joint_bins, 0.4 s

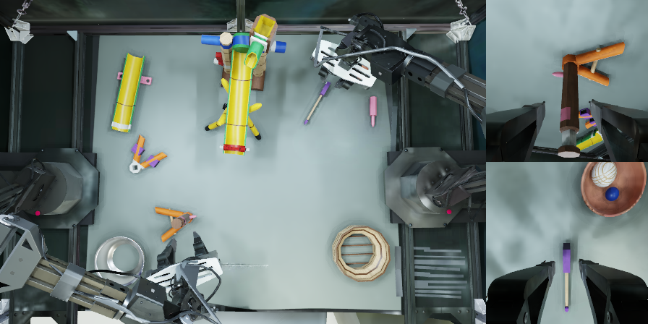R joints -50 9 23 0 57 71, 268 -229 54, 0 0 -100, -50 -86 0, 25. L joints -31 19 1 19 91 37, -115 126 120, 47 12 -87, -30 95 -3, 42. Camera 3 -2 854, 7 0 -100, 0 -100 0

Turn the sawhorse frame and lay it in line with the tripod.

128 128 128 128 128 128 108 130 128 140 128 117 128 175
